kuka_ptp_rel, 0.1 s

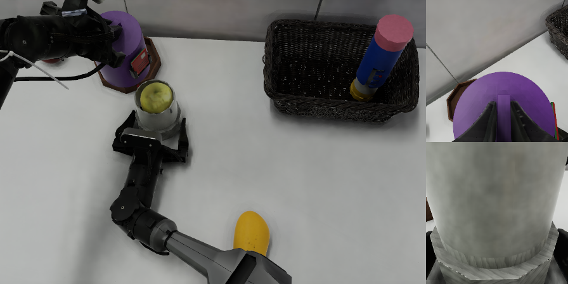R joints 61 178 -148 -93 63 115, 474 129 19, 98 -9 -17, -9 -100 -1, 99. L joints -7 101 -95 -20 46 39, 487 176 299, 63 -37 -68, -55 -83 -5, 10. Camera 16 -16 951, 41 3 -91, 7 -100 0

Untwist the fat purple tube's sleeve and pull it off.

R: PTP_REL {A1 0.73, A2 -1.45, A3 3.60, A4 -1.04, A5 0.85, A6 1.00}
R: GRIP(99.8)
L: PTP_REL {A1 2.09, A2 0.44, A3 0.45, A4 -1.80, A5 0.48, A6 3.33}
L: GRIP(0.0)
